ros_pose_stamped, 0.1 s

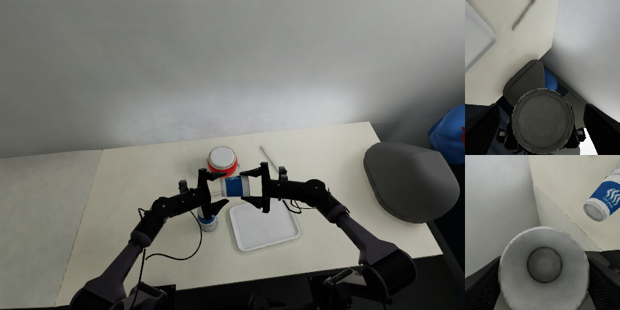R 289 -18 312, 34 87 -34, -68 -2 -73, 77. L 285 56 313, 48 -78 -41, 67 3 74, 87. Camera -104 32 1067, 56 -2 -83, -5 -100 -2
right_pose: {position: {x: 0.2888, y: -0.0179, z: 0.3125}, orientation: {x: -0.708, y: 0.414, z: 0.087, w: 0.566}}
right_gripper: {position: 0.0765}
left_pose: {position: {x: 0.2847, y: 0.0556, z: 0.3126}, orientation: {x: 0.696, y: 0.468, z: -0.021, w: 0.544}}
left_gripper: {position: 0.0870}

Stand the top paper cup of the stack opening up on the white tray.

right_pose: {position: {x: 0.2881, y: -0.0308, z: 0.3091}, orientation: {x: -0.732, y: 0.399, z: 0.076, w: 0.547}}
right_gripper: {position: 0.0711}
left_pose: {position: {x: 0.2778, y: 0.0856, z: 0.3050}, orientation: {x: 0.741, y: 0.430, z: 0.003, w: 0.516}}
left_gripper: {position: 0.0884}
